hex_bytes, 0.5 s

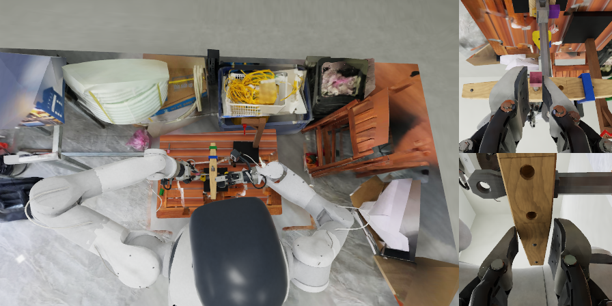R -49 1096 223, -99 0 -13, 0 100 0, 31. L -140 1087 248, 49 87 5, -4 -4 100, 11. Camera 1325, 0 95 30, 100 0 0

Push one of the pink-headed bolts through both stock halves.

800800800800800800E4F78E7FF83E800800800FFF
